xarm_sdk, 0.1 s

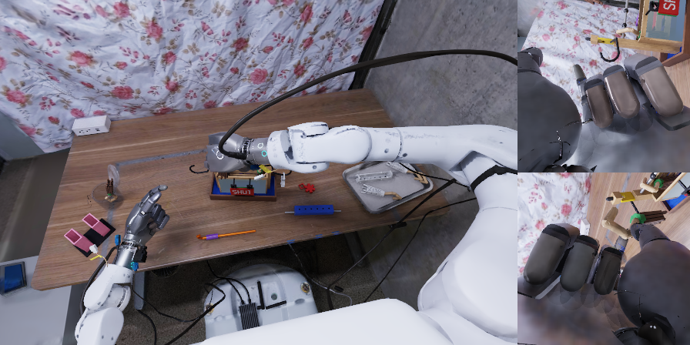R 465 53 325, 63 -1 -78, -34 -90 -26, 7, tips -40 -147 232, -41 -164 235, -20 -140 138, -1 -141 133, 16 -150 128. L 443 236 251, 21 -87 44, 79 -12 -61, 41, tips -88 137 214, -87 191 219, -43 153 124, -25 150 119, -9 162 112. Camera 41 38 878, 56 -10 -83, -18 -98 0
right.set_servo_cartesian([465.0, 52.6, 325.3, -161.4, -34.8, -31.2])
right.set_gripper_position(65)
right.move_thumb(-40.4, -146.6, 231.9)
right.move_index(-40.6, -164.0, 235.2)
right.move_middle(-19.6, -139.8, 138.1)
right.move_ring(-0.9, -141.5, 132.6)
right.move_little(15.9, -149.6, 128.3)
left.set_servo_cartesian([443.5, 236.4, 251.5, -54.1, 41.4, -140.9])
left.set_gripper_position(368)
left.move_thumb(-87.7, 136.7, 213.6)
left.move_index(-87.3, 190.9, 218.5)
left.move_middle(-43.0, 152.8, 124.5)
left.move_ring(-25.1, 150.2, 118.7)
left.move_little(-8.7, 161.9, 111.6)

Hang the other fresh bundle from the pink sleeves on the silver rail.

right.set_servo_cartesian([468.4, 50.3, 295.3, -168.3, -40.4, -22.0])
right.set_gripper_position(0)
right.move_index(-40.5, -163.8, 235.1)
right.move_middle(-19.6, -139.9, 138.0)
right.move_ring(-0.8, -141.4, 132.8)
left.set_servo_cartesian([448.2, 250.2, 258.3, -61.3, 49.8, -147.1])
left.set_gripper_position(388)
left.move_thumb(-87.7, 136.9, 213.6)
left.move_index(-87.2, 190.6, 218.5)
